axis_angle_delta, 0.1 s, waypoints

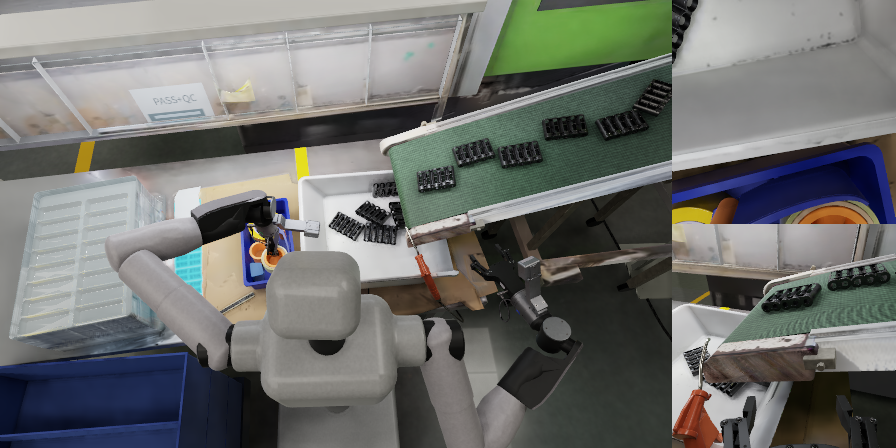R 263 -426 274, 90 36 -24, 37 -93 0, 70. L 370 175 113, 2 -1 -100, -100 8 -2, 20. Camera -179 -27 1287, 48 1 -88, -2 -100 -2

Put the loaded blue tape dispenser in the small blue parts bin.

left position: -0.3 0.3 -4.3; rotation: 0.34 0.72 0.60 1.1; gripper: 0.0
